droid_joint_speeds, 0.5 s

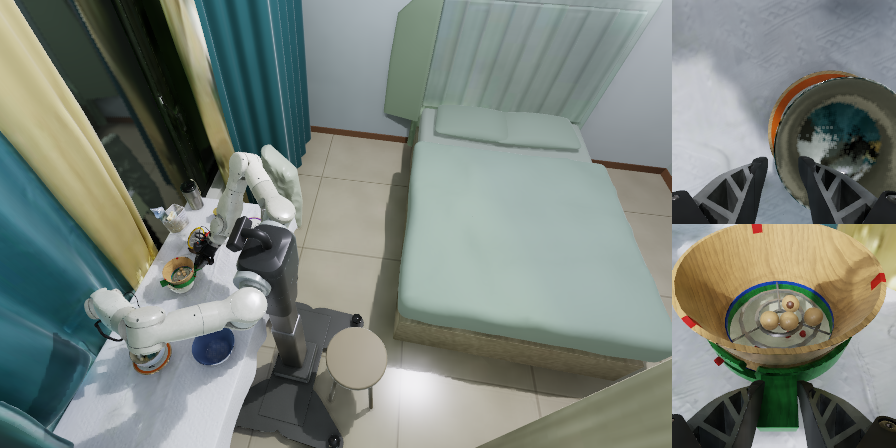R joints 25 -43 -69 -116 96 -11 -13, 421 -130 83, 53 49 -69, 67 -75 -1, 24. L joints -28 -57 52 -76 -20 -32 -63, 478 245 162, -8 0 -100, -52 85 4, 23. Camera -374 658 1519, 10 -62 -78, -99 -16 0

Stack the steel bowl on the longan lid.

[0.23, -0.14, 0.18, 0.00, 0.38, 0.61, 0.03, 1.00, -0.03, 0.00, -0.01, 0.01, -0.03, -0.01, -0.04, 0.71]
